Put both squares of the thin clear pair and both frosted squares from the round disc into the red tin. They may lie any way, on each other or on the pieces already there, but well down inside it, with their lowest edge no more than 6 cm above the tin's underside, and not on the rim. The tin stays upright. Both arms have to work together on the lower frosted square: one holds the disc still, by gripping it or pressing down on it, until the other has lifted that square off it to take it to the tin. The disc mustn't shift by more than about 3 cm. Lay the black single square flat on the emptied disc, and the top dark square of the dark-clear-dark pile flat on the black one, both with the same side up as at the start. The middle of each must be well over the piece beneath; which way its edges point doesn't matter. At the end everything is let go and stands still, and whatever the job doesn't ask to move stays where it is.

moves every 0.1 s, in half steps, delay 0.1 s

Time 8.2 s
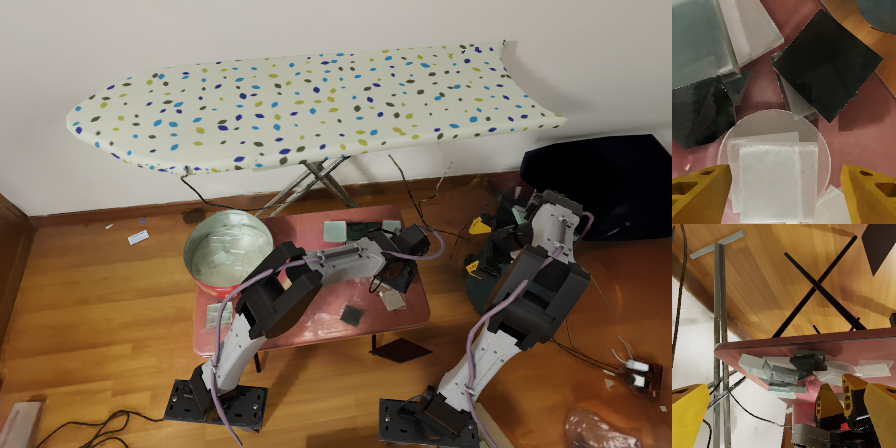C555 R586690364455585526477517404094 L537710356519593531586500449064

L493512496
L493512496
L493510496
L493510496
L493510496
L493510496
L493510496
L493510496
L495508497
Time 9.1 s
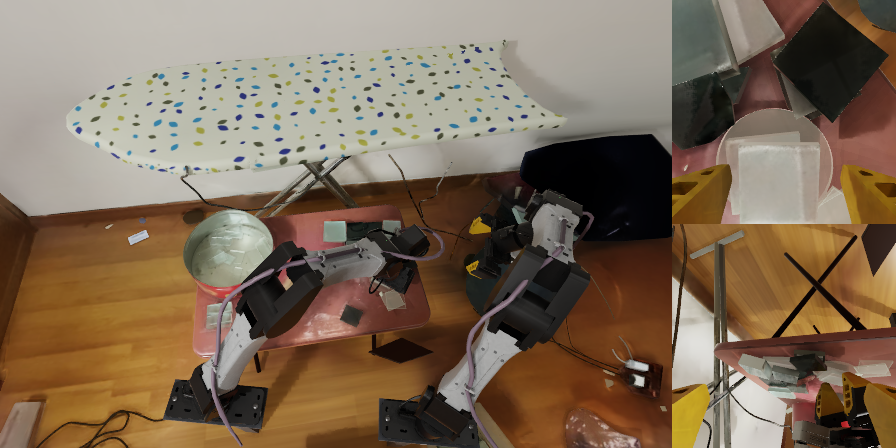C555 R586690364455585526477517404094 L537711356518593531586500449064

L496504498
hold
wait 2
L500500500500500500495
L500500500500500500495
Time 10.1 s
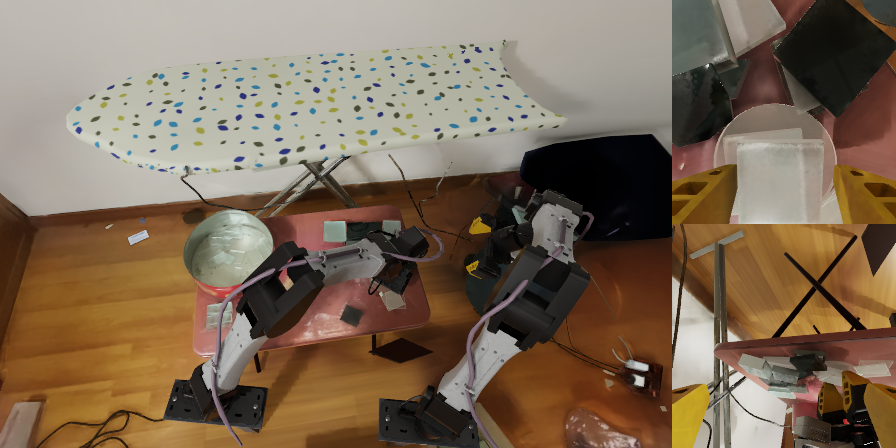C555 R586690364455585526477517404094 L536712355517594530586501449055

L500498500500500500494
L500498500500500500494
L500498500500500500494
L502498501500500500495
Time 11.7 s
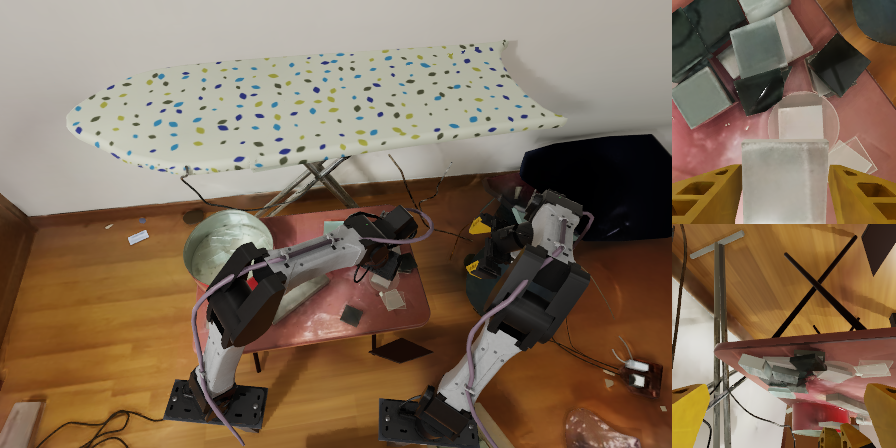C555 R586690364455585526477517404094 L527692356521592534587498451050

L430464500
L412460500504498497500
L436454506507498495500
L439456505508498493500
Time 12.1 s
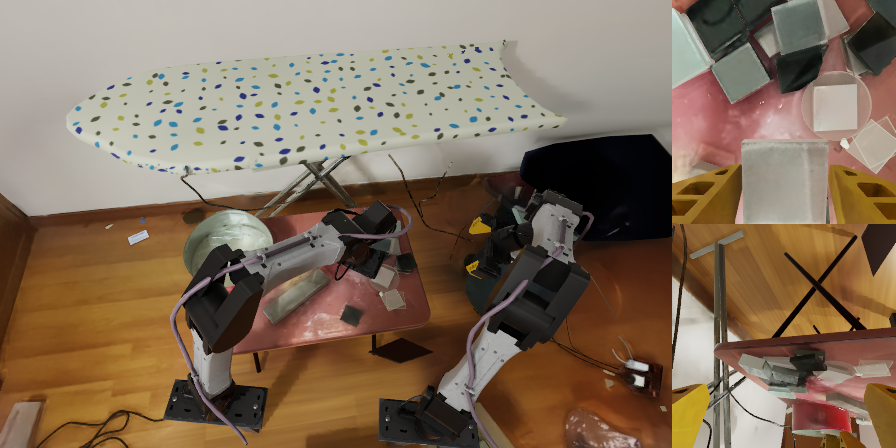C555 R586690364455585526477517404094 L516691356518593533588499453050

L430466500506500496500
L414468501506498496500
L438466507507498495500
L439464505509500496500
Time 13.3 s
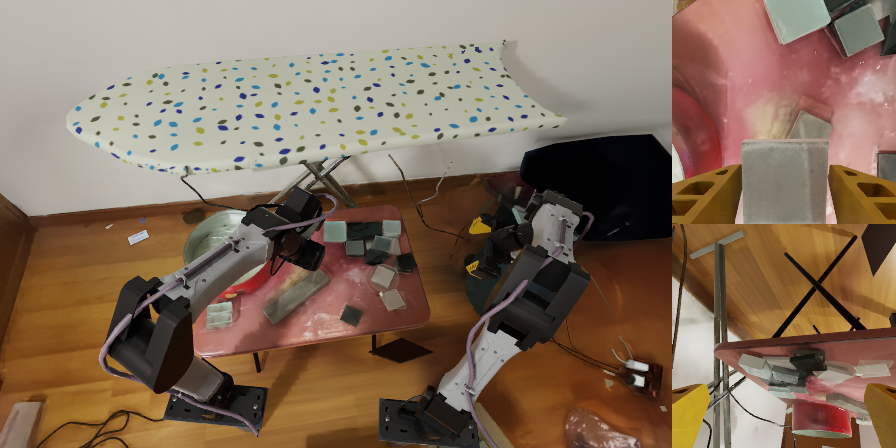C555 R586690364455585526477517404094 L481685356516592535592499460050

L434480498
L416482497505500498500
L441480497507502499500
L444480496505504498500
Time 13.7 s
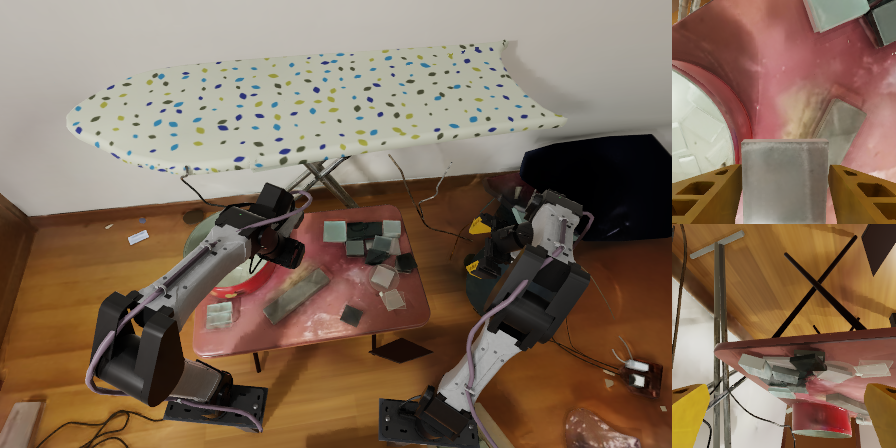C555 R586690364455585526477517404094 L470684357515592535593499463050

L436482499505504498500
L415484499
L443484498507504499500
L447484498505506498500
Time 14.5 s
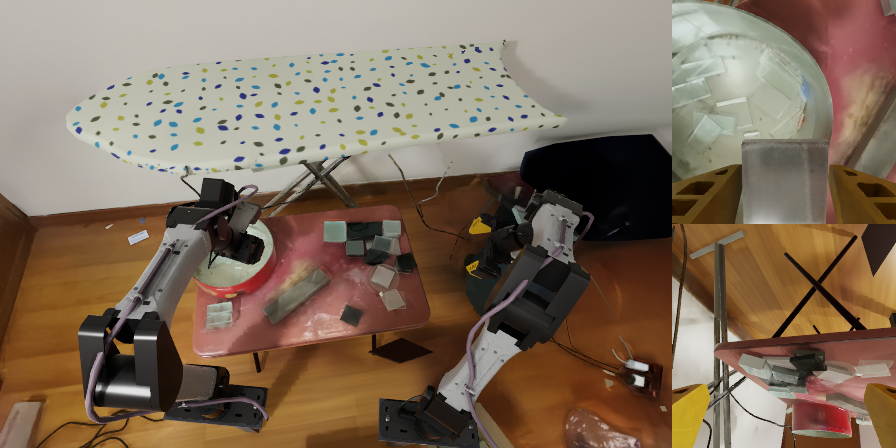C555 R586690364455585526477517404094 L446683358513593535595499468050

L446510508507506499500
L430522514504504500500
L445546519503506499500
L464566522503508499500
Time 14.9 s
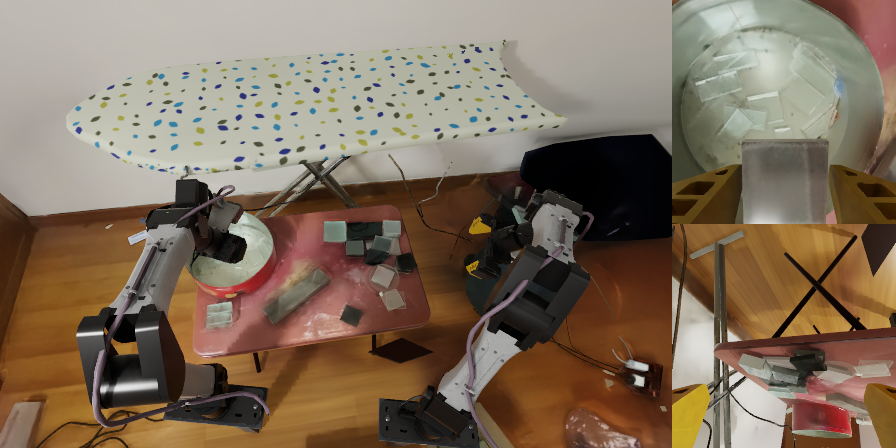C555 R586690364455585526477517404094 L436685360512592537595499470050

L477572518501508498500
L487550509501506498500
L494542508
L499536511
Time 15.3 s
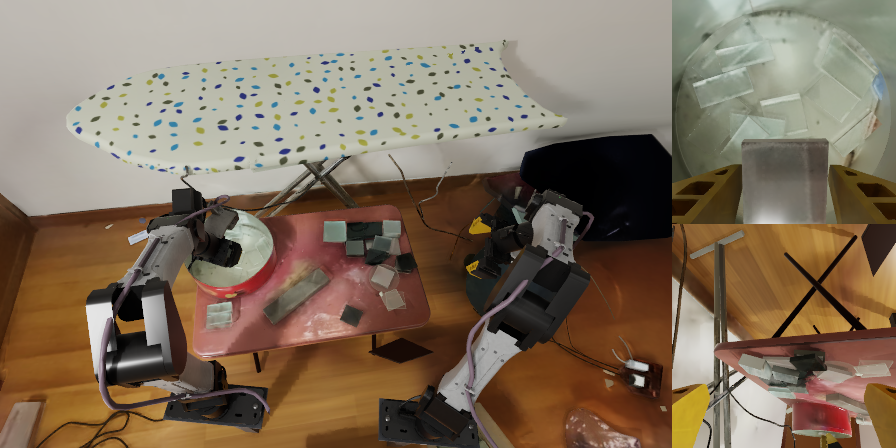C555 R586690364455585526477517404094 L431696363513592537595500468050

L502540510
L502536505
L502528505
L503516504
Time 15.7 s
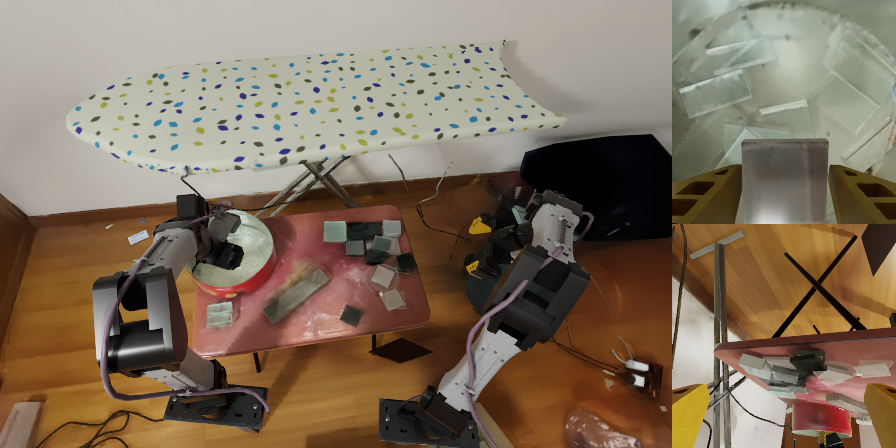C555 R586690364455585526477517404094 L431703365513592537594500467050

L504512502
L504512505
L506516505
L507518504
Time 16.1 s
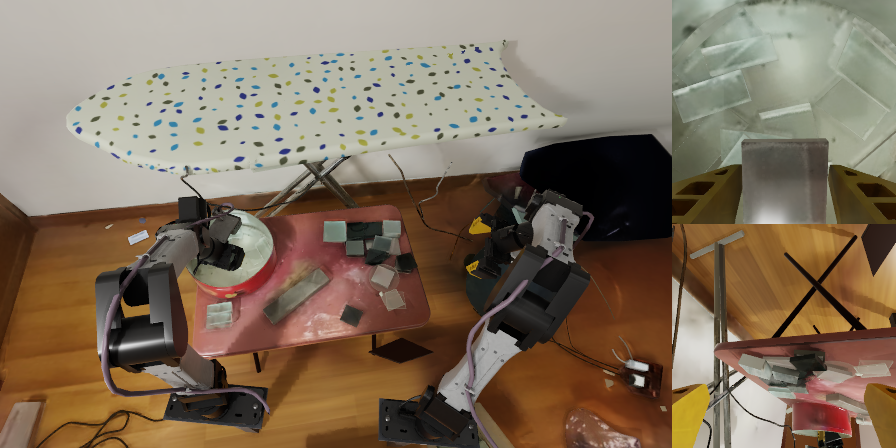C555 R586690364455585526477517404094 L431705366513592537594500467050

L505518503
L504510502
L504506500
L504500500
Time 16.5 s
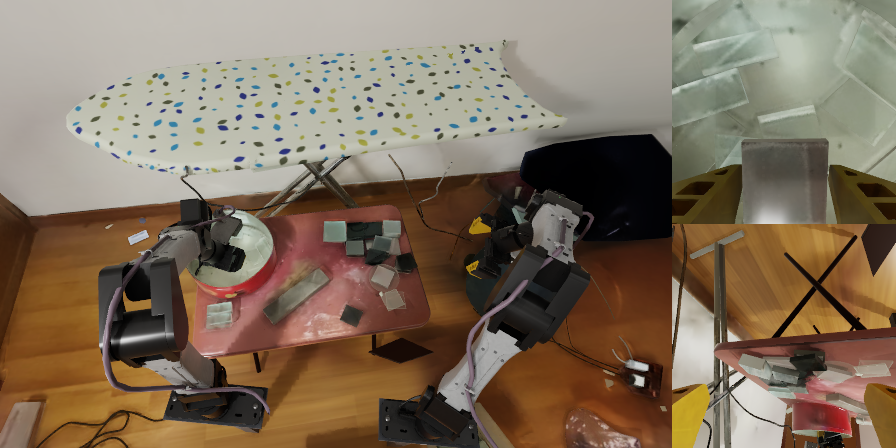C555 R586690364455585526477517404094 L431708366513592537594500467050

L504500500
L504500502
L504500502
L504498500
L504498500
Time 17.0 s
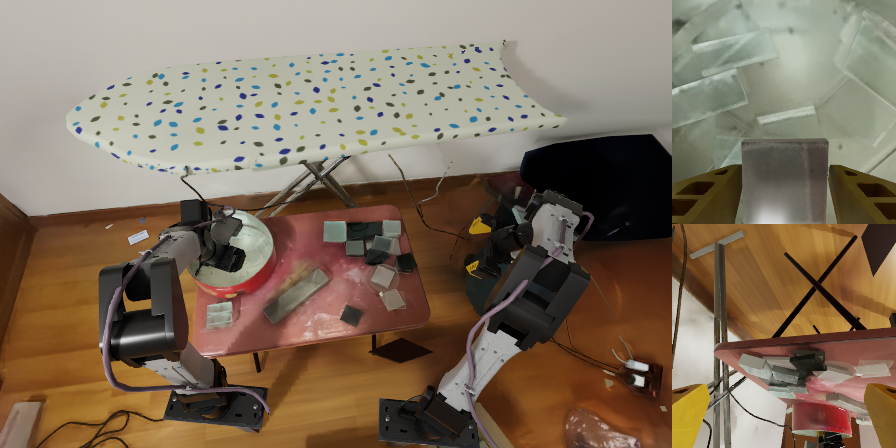C555 R586690364455585526477517404094 L431708366513592537594500467050

L502498501
L502496501
hold
hold
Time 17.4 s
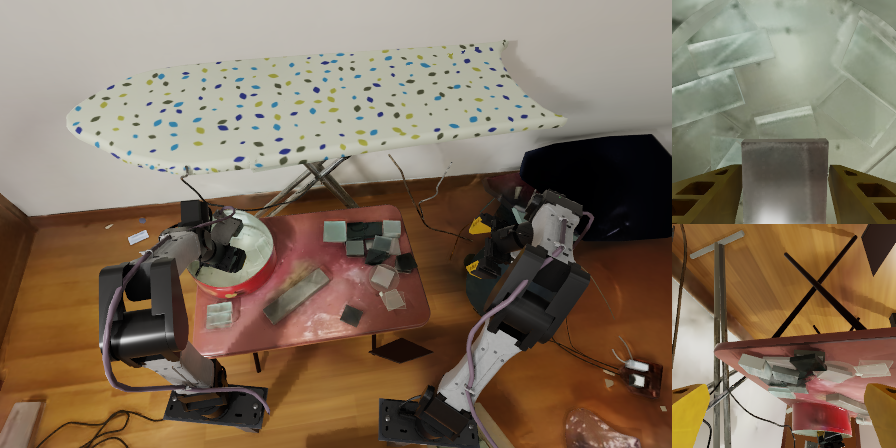C555 R586690364455585526477517404094 L432708366514592537594499467050

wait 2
L499496502500500500514
L499496502500500500513
L499496502500500500507
hold
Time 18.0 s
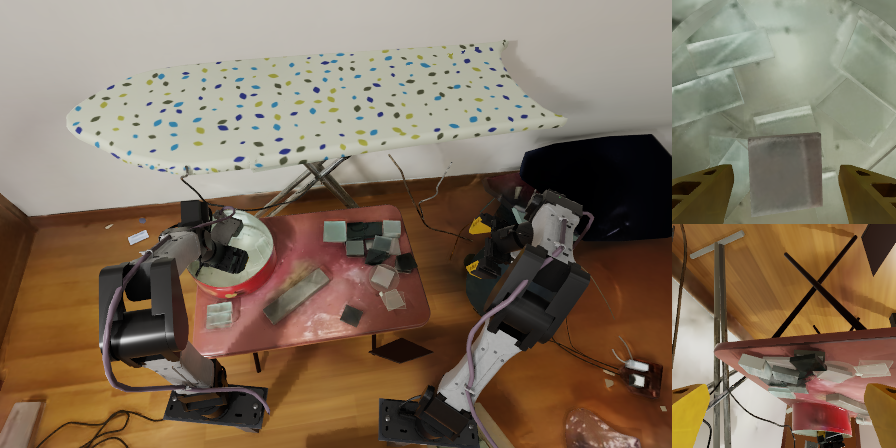C555 R586690364455585526477517404094 L432708366514592537594499467062

hold
hold
L497472496
L494446490
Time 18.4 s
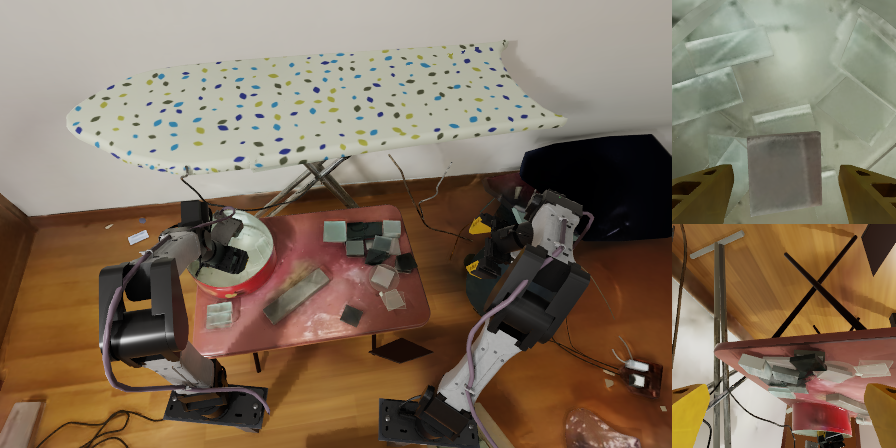C555 R586690364455585526477517404094 L432708365515592536594498467062

L497404489506500501500
L499370493514502503500
L522368487514498503500
L546378481513494502500
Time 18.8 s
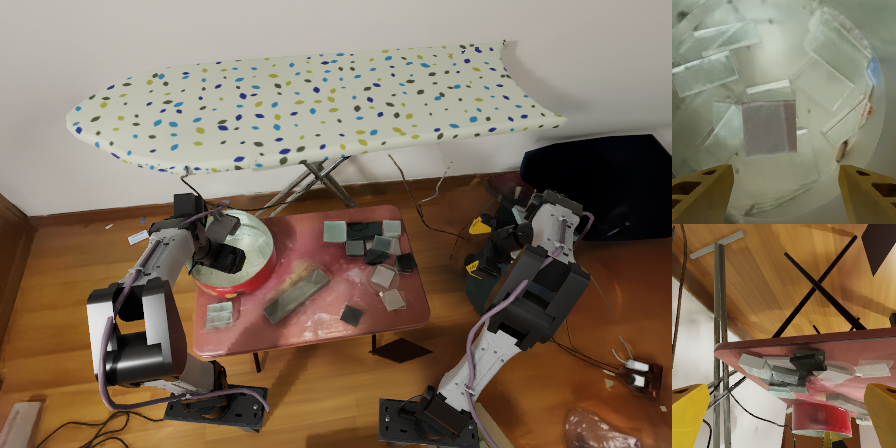C555 R586690364455585526477517404094 L433695359515593533594496467062

L565418482508486502500
L572452487506478501500
L569474488502470501500
L538486492499472502500
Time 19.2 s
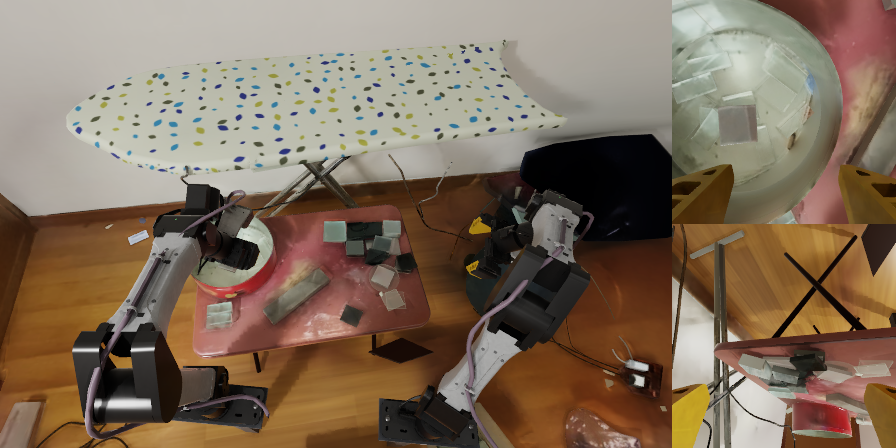C555 R586690364455585526477517404094 L446682355516591538594497466062

L536494491498470504500
L545498491500468504500
L565500488500468504500
L539498495501472503500
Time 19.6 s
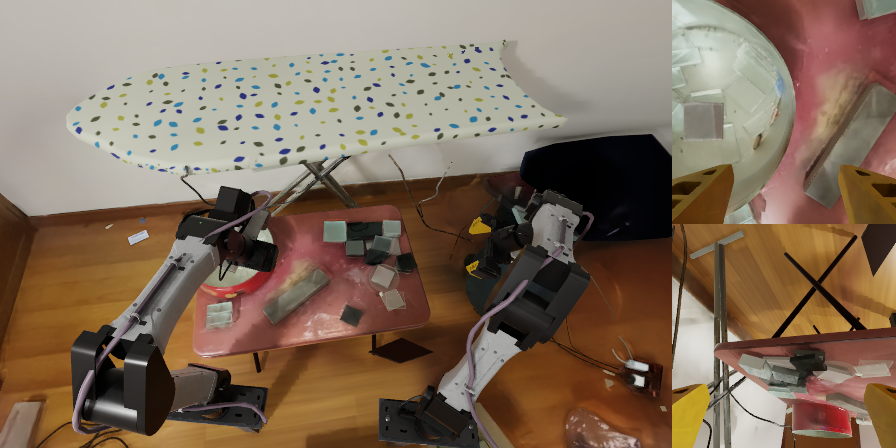C555 R586690364455585526477517404094 L457682353514592537596496474062

L537502499501468503500
L546504499502468505500
L567508496501468503500
L542504506503470504500
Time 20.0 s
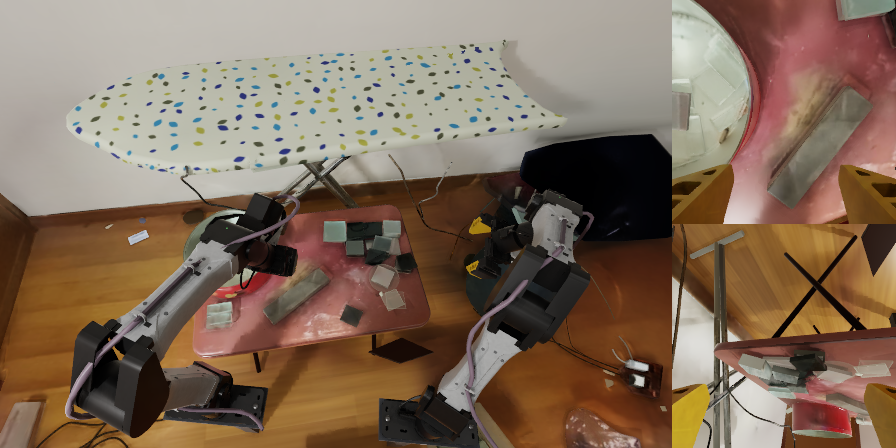C555 R586690364455585526477517404094 L467683349511592536598495482062

L542504510504468505500
L553504511504468505500
L571508507504470505500
L545506509505472503500
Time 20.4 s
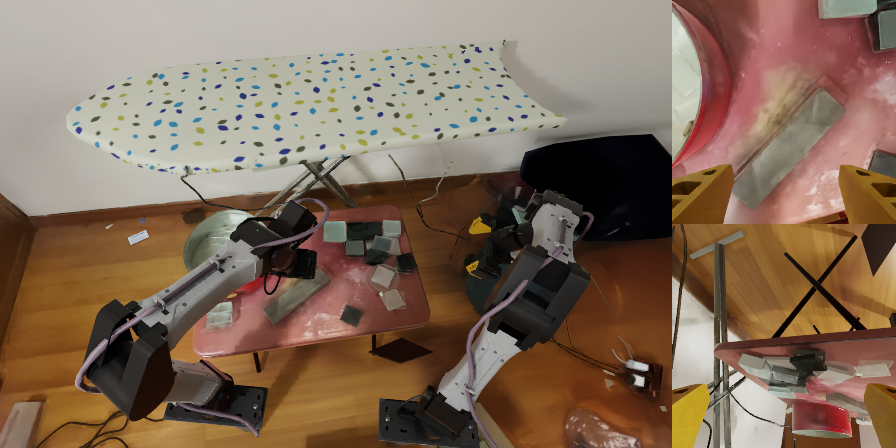C555 R586690364455585526477517404094 L478685348508593536599495491062

L545506509507470504500
L553506511507470504500
L572512508505470503500
L546510510505474503500
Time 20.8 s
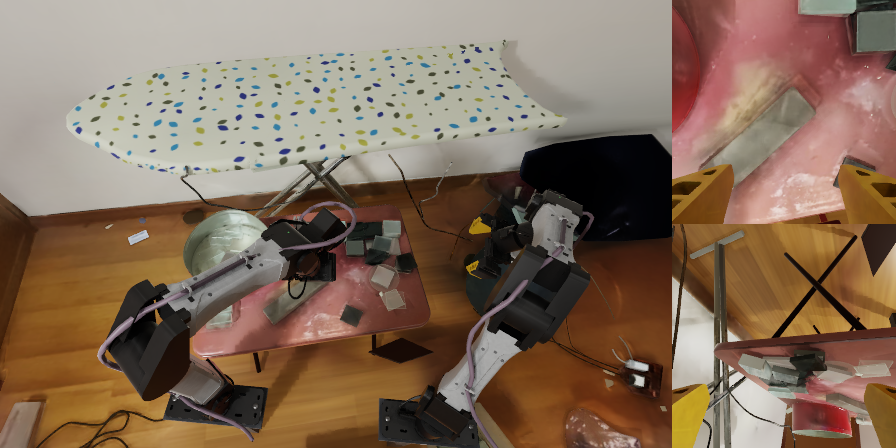C555 R586690364455585526477517404094 L489687346505593535600495500062

L548510511507472504500
L557508511507472504500
L577514508508472502500
L552512509507476504500
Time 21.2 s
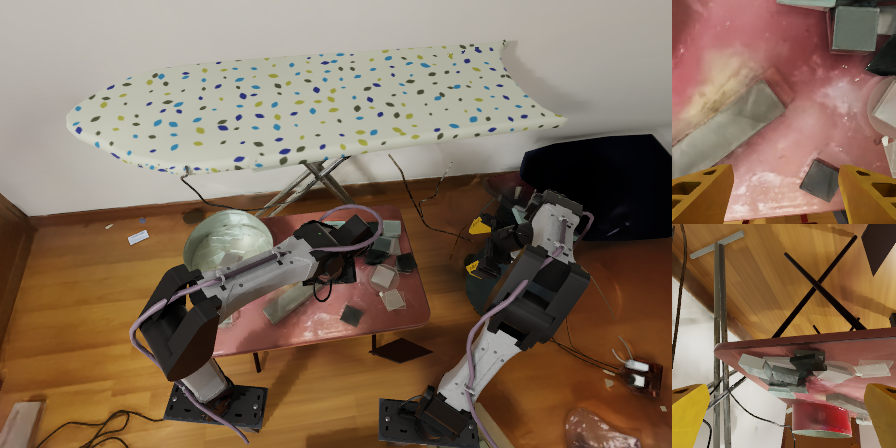C555 R586690364455585526477517404094 L499689345501594534599495509062

L550512508510476503500
L560510510510474503500
L577516508510474503500
L554516509507478504500
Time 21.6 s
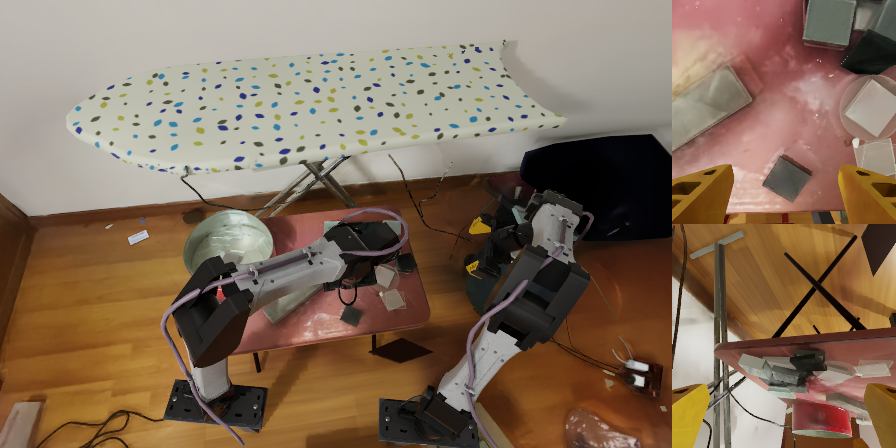C555 R586690364455585526477517404094 L510691344499594534598495518062

L552518509507476504500
L561516509510474503500
L580522505511474501500
L555522506510480503500
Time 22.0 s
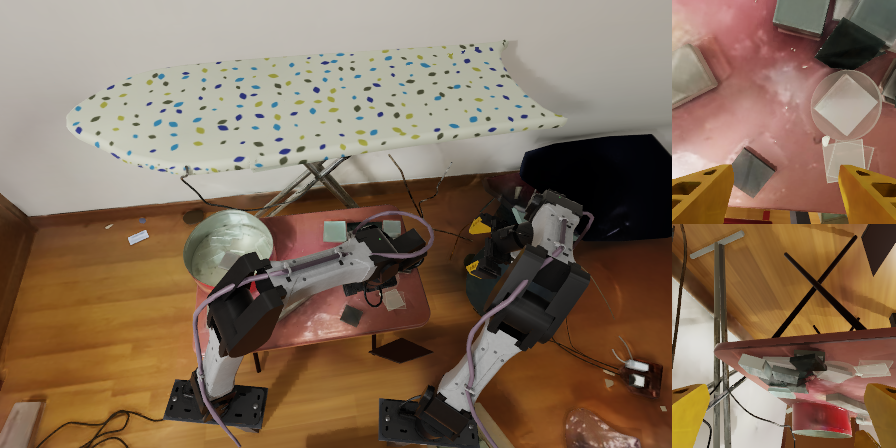C555 R586690364455585526477517404094 L521693343496594533596495527062

L550526508508480502500
L549526509510480503500
L556530509510482503500
L548534502509484505500
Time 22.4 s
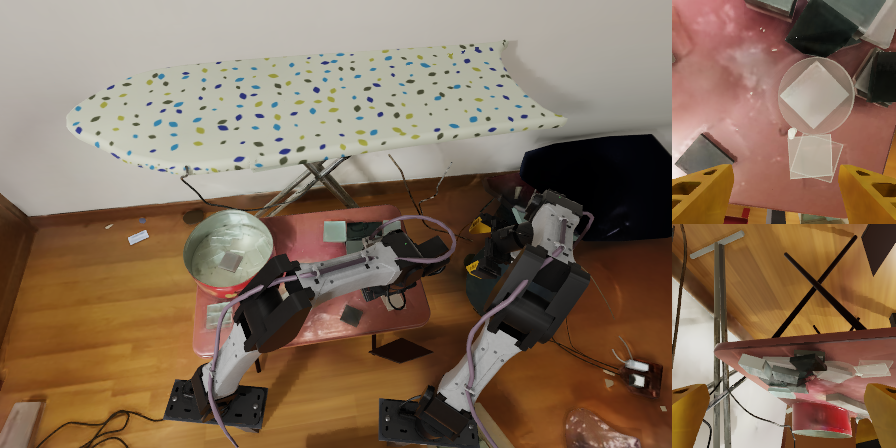C555 R586690364455585526477517404094 L531696343494594533594494534062

L530526507509486505500
L521524511509490505500
L517524511509492505500
L515528510510494507500
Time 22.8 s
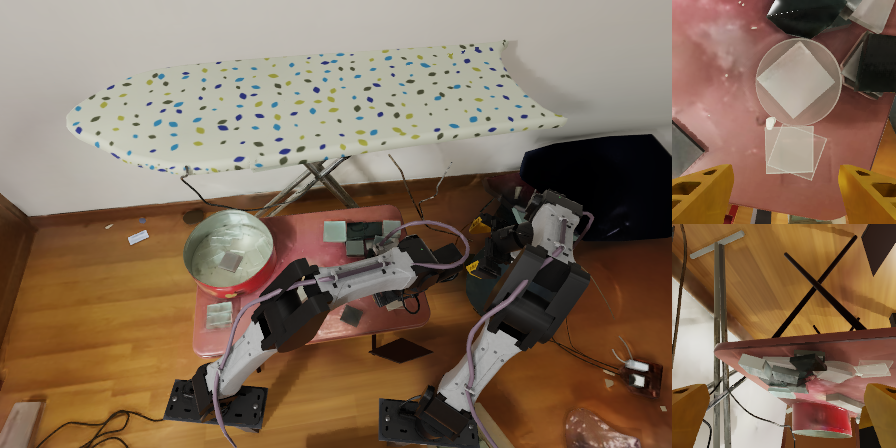C555 R586690364455585526477517404094 L536700342493594532592493539062

L512530506510496507500
L510528507510498507500
L507526508508498506500
L509526509508498506500
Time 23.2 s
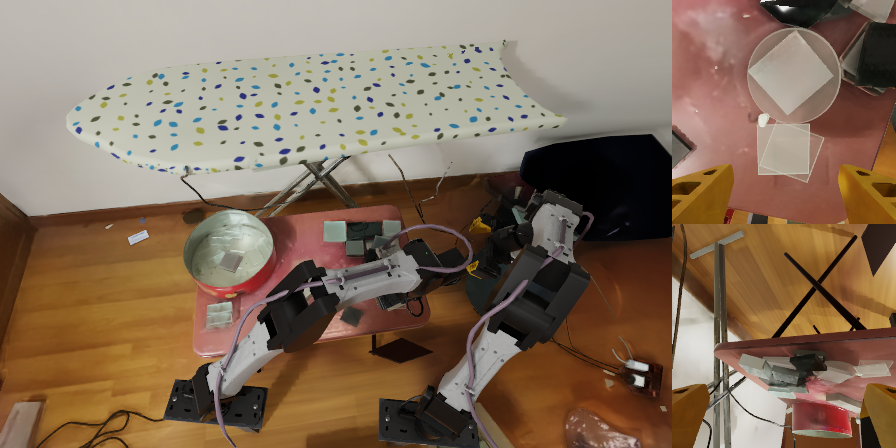C555 R586690364455585526477517404094 L538702341492594532592494540062

L511526510508496506500
L509522509509498505500
L507516508511498505500
L503514508511498505500
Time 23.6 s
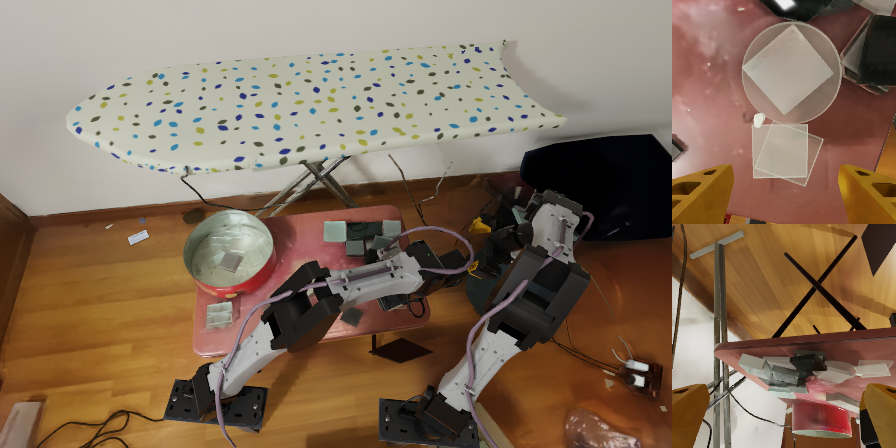C555 R586690364455585526477517404094 L539704341492595532591495540062

L502514510508498506500
L501514512508498506500
L501514512508498506500
L498512508508498506500
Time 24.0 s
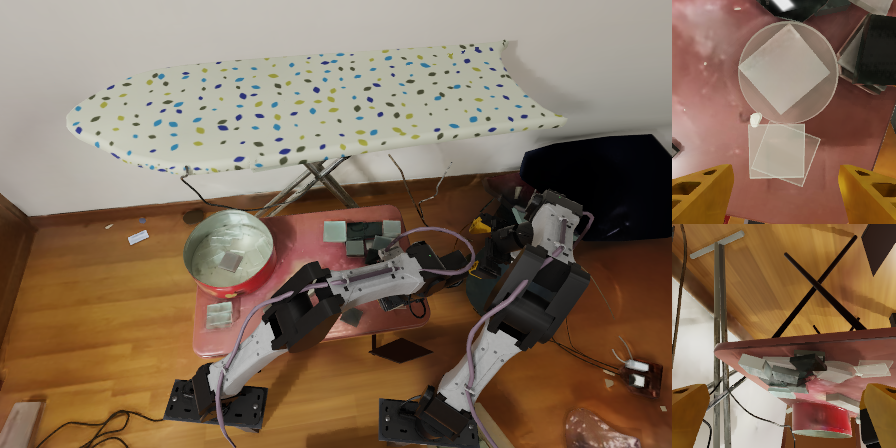C555 R586690364455585526477517404094 L540705342491594533591495540062

L499506506505498503500
hold
hold
hold
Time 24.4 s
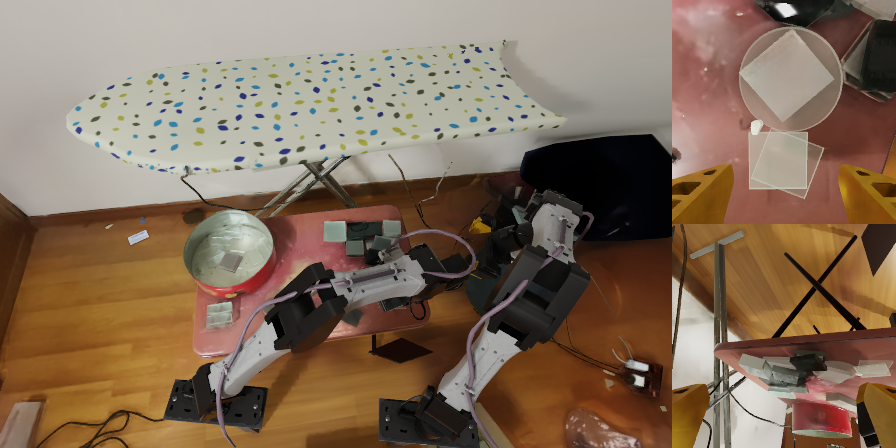C555 R586690364455585526477517404094 L539706342489593535591496541062

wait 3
L499514497498502504500
L498528495497504505500
L498528495497504505500
L495530493495504509500
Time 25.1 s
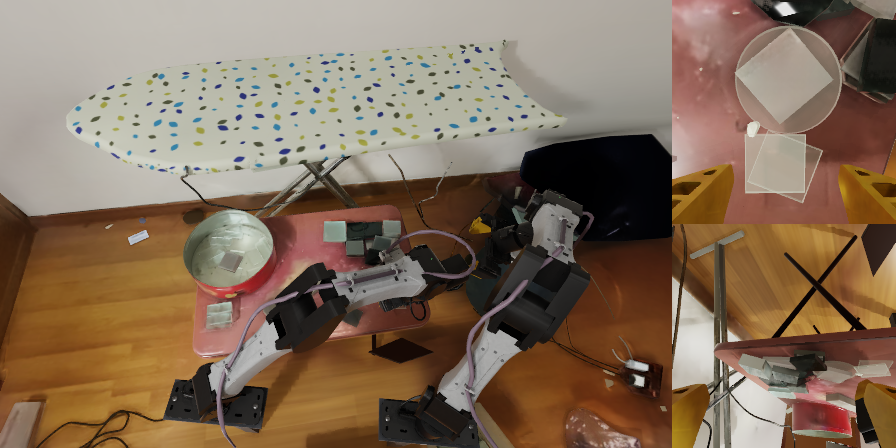C555 R586690364455585526477517404094 L540707343489593535591496541062

L490530493495504509500
L490530493495504509500
L490526493495504509500
L488524492495504509500
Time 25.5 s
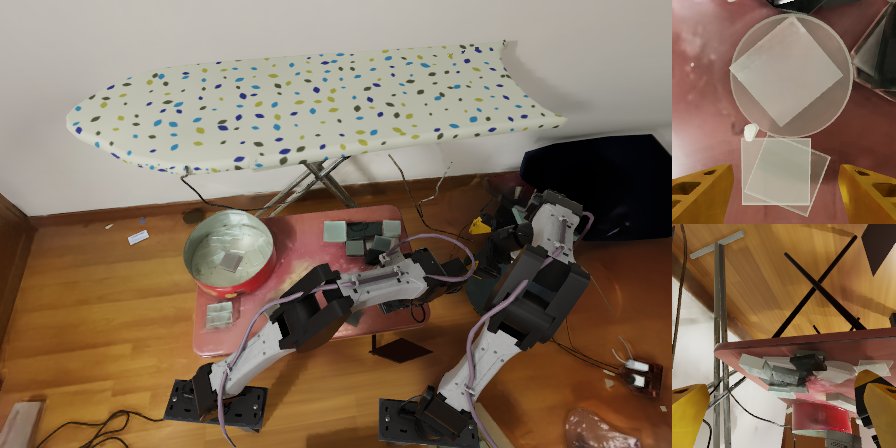C555 R586690364455585526477517404094 L539711342487593534591498541062

L488524492495504509500
L490522493495504509500
L490522493495504509500
L490518493496504507500
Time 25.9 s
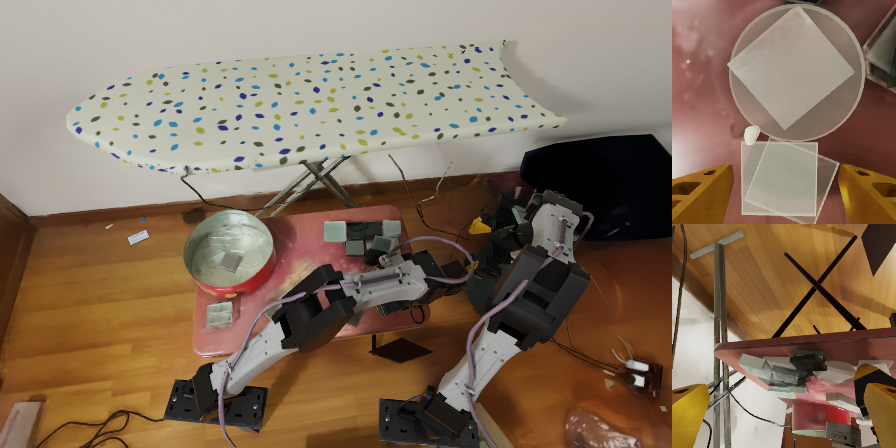C555 R586690364455585526477517404094 L539714342484593533591501541062

L494510495497504505500
L492508494497504505500
L492508494497504505500
L492508494497504505500
L492508494497504505500
L492508494497502505500
L494508495
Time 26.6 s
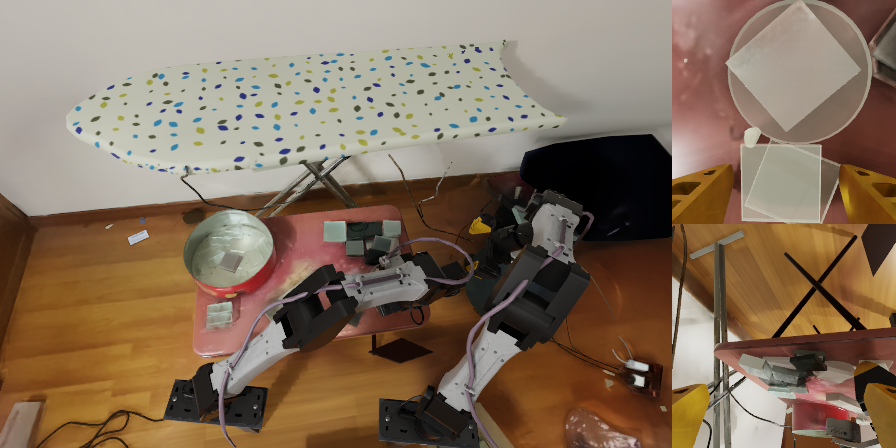C555 R586690364455585526477517404094 L539714342484593533592501540062

L496508495
L496508495
L496508495
L496508495
L496506495
L496506495
L497506496
L497506496
L497506496
L499506497
L497506496
L499506497
L499506497
L499506497
L499506497
L499506497
L499506497
L499506497498500499495
L499506497498500499495
L498504499497500501494
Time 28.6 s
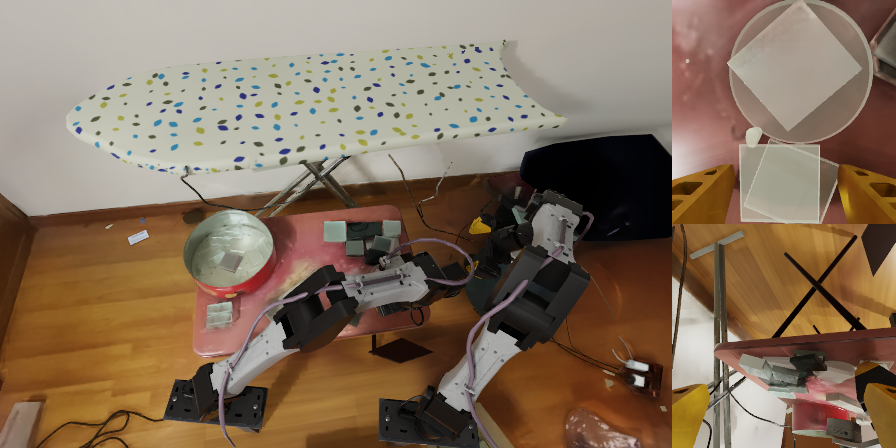C555 R586690364455585526477517404094 L538714342483593534592502540059

L496504498499500502494
L498504499500500500494
L498504499500500500494
L496504498499500502494
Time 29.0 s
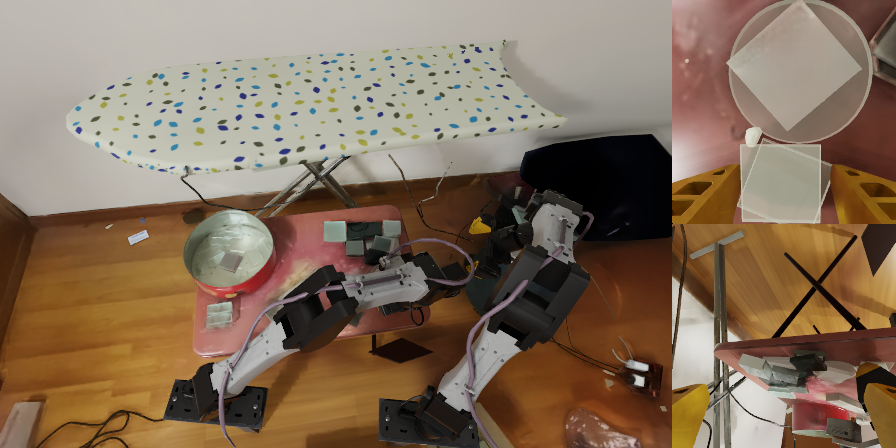C555 R586690364455585526477517404094 L538714342483593534592502540051

L496504498499500502494
L498504499499500502494
L496504498499500502494
L498504499500500500495
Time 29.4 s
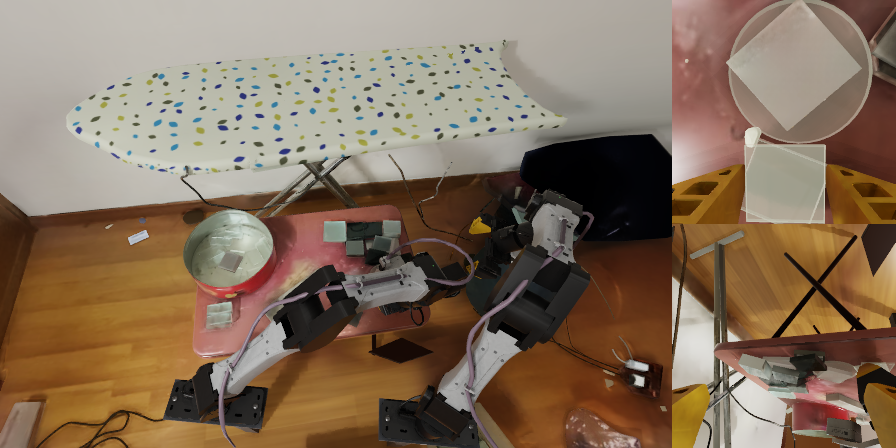C555 R586690364455585526477517404094 L538715342483593534592502540046

L498504499500500500495
L500488500501500498507
L504472502501500494500
L507450504504500488500
L512428506506500483500
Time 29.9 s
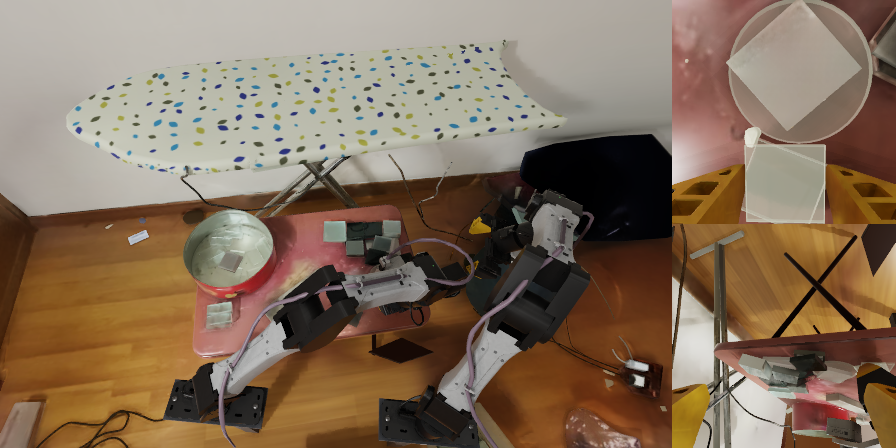C555 R586690364455585526477517404094 L538715342483593534592502540046

L499394506506500483500
L487362512506500483500
L460340522512502481500
L477352531517500475500
